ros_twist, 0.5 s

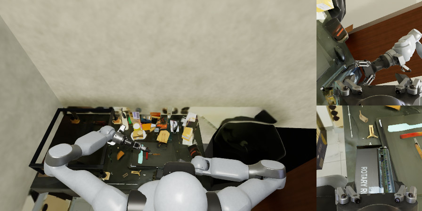R 265 -11 93, 10 56 -82, 99 -17 0, 79. L 355 117 263, -30 -92 -25, -35 -14 93, 89. Camera -99 58 1276, 64 0 -77, 1 -100 0

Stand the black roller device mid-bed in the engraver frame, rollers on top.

right_twist: {linear: {x: 0.009, y: 0.011, z: 0.036}, angular: {x: 0.06, y: -0.08, z: 0.20}}
right_gripper: {position: 0.054}
left_twist: {linear: {x: -0.005, y: 0.014, z: 0.005}, angular: {x: -0.06, y: -0.03, z: 0.02}}
left_gripper: {position: 0.090}
